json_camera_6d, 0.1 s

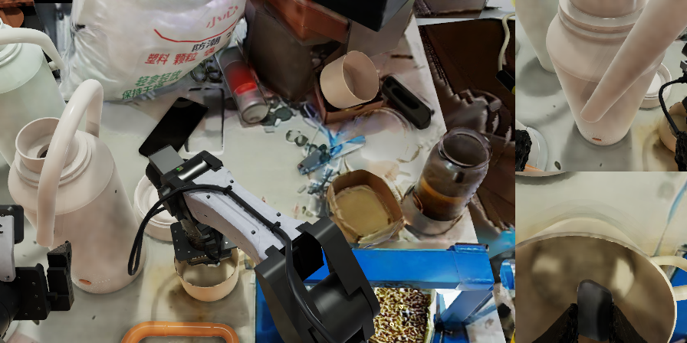R -79 145 892, 3 53 85, 97 -22 10, 21. L -281 98 638, -2 -39 92, 100 -1 2, 94. Camera 886, 0 -57 -82
{"right": {"position": [-0.079, 0.145, 0.892], "rotation": [-0.242, -0.820, 0.518, 0.970, -0.224, 0.099], "gripper": 0.021}, "left": {"position": [-0.281, 0.098, 0.638], "rotation": [0.003, -0.919, -0.393, 1.000, -0.006, 0.021], "gripper": 0.094}}

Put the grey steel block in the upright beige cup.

{"right": {"position": [-0.088, 0.156, 0.915], "rotation": [-0.255, -0.826, 0.503, 0.967, -0.213, 0.140], "gripper": 0.016}, "left": {"position": [-0.281, 0.098, 0.638], "rotation": [0.003, -0.919, -0.393, 1.000, -0.006, 0.021], "gripper": 0.094}}
